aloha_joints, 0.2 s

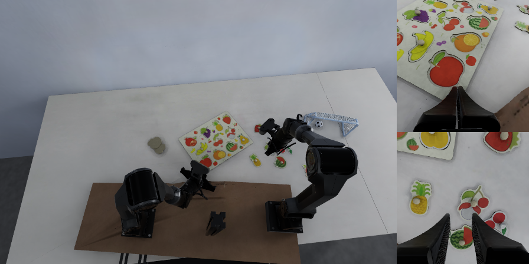R joints -4 96 -44 11 37 -55, 282 -296 67, 8 7 -99, 66 -75 0, 26. L joints -67 105 -23 -50 -39 12, 191 14 16, 61 -41 -68, -55 -83 0, 0. Camera -98 40 976, 46 -1 -89, -3 -100 -1
[-1.174, 1.834, -0.399, -0.872, -0.680, 0.216, 0.00, -0.078, 1.673, -0.772, 0.193, 0.652, -0.958, 0.26]

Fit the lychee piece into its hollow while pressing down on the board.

[-1.174, 1.841, -0.393, -0.880, -0.644, 0.217, 0.00, -0.112, 1.707, -0.788, 0.230, 0.623, -0.999, 0.26]
